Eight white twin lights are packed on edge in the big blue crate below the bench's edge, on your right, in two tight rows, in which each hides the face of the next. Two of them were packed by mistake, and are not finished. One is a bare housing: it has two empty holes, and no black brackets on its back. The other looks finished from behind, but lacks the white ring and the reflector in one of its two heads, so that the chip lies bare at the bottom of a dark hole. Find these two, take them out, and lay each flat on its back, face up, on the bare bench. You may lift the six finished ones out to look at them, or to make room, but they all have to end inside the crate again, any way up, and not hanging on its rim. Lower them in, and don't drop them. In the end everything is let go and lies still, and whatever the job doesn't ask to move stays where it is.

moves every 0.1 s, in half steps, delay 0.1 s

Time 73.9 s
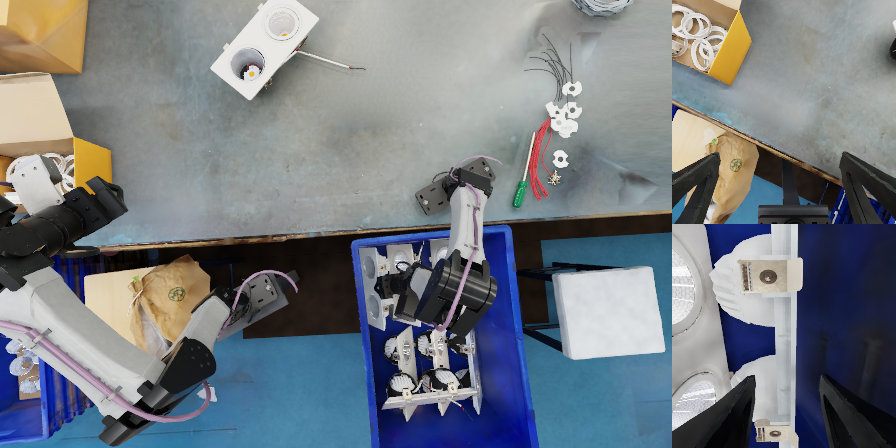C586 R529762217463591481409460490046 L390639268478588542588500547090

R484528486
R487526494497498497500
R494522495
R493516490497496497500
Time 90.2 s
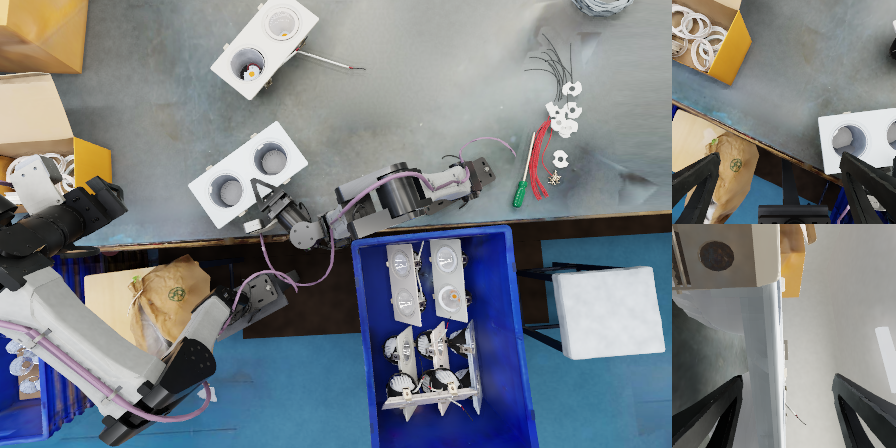C586 R447688288430501571500400501065 L390639268478588542588500547090

R522510475
R545512454
R550512452502498495500
R556502439502496495500
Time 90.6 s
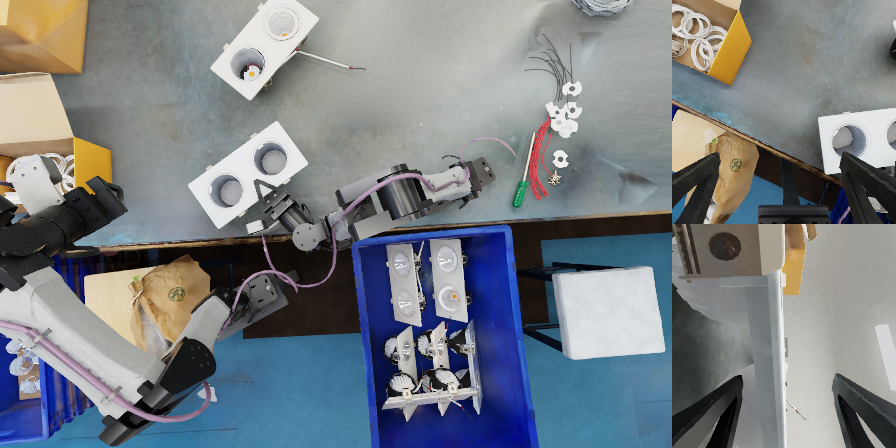C586 R450689286431501572500400501065 L390639268478588542588500547090

R552488447
R551480455
R538480469
R532454473
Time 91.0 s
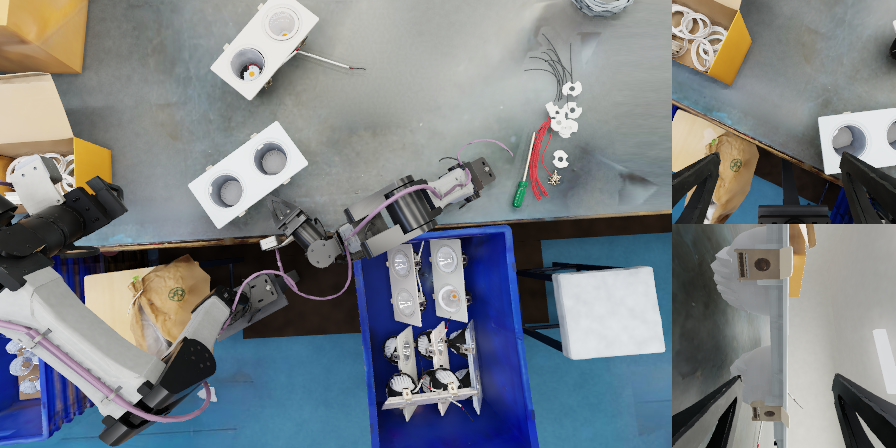C586 R457689278430501571499400500065 L390639268478588542588500547090

R532430477
R527438479
R517464481502496495500
R511504490505496489500
